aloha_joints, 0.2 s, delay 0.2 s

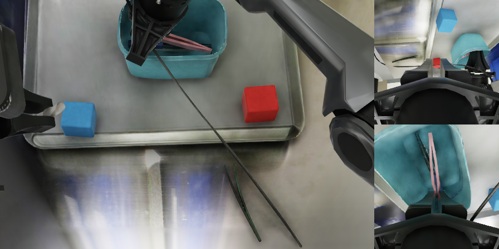R joints 36 135 -122 10 67 -37, 414 29 57, 12 30 -95, -94 35 -1, 6. L joints -10 77 -45 -47 49 99, 253 137 143, 24 -61 -75, 97 18 17, 11. Camera -4 2 713, 39 -3 -92, -3 -100 3
[-0.175, 1.338, -0.779, -0.826, 0.850, 1.736, 0.13, 0.628, 2.351, -2.127, 0.177, 1.170, -0.639, 0.07]

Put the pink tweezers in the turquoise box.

[-0.175, 1.339, -0.779, -0.826, 0.850, 1.736, 0.05, 0.633, 2.392, -2.122, 0.163, 1.153, -0.626, 0.00]
